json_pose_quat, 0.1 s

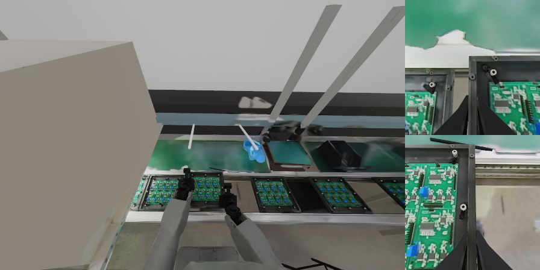R 419 -99 36, 69 -1 -72, 0 -100 1, 11. L 513 150 33, 68 0 -73, -1 -100 -1, 11. Base. Camera 159 58 827, 72 -1 -70, 0 -100 1
{"right": {"position": [0.419, -0.099, 0.036], "rotation": [0.006, 0.928, 0.000, 0.374], "gripper": 0.011}, "left": {"position": [0.513, 0.150, 0.033], "rotation": [0.001, -0.930, 0.006, -0.367], "gripper": 0.011}, "base": [0.000, 0.000, 0.000]}

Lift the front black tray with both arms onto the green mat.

{"right": {"position": [0.426, -0.099, 0.046], "rotation": [0.006, 0.925, 0.000, 0.379], "gripper": 0.000}, "left": {"position": [0.520, 0.149, 0.043], "rotation": [0.000, -0.929, 0.002, -0.370], "gripper": 0.000}}
